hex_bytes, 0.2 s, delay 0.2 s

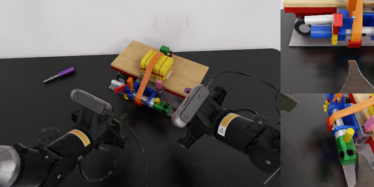R 78 442 311, -52 49 70, 61 -36 70, 16. L -71 474 312, 46 46 76, 86 0 -51, 33. Camera 567, -2 78 62, 100 3 0

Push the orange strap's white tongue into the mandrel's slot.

800800800800800800D5380C7FF8828007F67FFAEA
